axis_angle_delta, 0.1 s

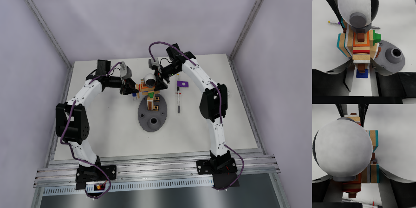R 411 -13 178, -9 84 -53, 100 8 -4, 63. L 387 83 184, 7 -95 -31, -100 -7 -1, 31. Camera -179 4 974, 50 -2 -86, -6 -100 -1

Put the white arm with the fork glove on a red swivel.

right position: 0.0 0.2 0.2; rotation: 0.66 0.29 0.69 0.7; gripper: 2.2
left position: 0.1 0.1 0.0; rotation: 0.49 0.82 0.29 1.9; gripper: 0.0
